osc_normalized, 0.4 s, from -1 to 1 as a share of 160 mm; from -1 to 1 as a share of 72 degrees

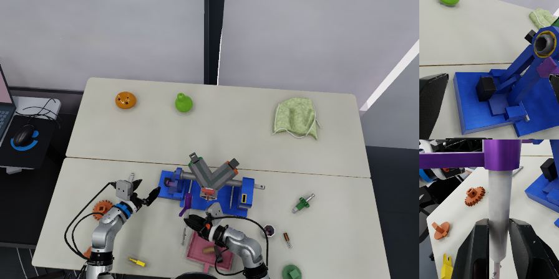R 267 60 132, 41 89 -21, 68 -45 -57, 16. L 368 201 139, 82 -49 -29, -38 -85 36, 81. Camera 39 -18 1109, 47 3 -88, 6 -100 0

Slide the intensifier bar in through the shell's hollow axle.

[0.001, 0.001, 0.004, 0.002, 0.000, 0.001, 1.00, 0.000, 0.000, 0.000, 0.000, 0.000, 0.000, -1.00]
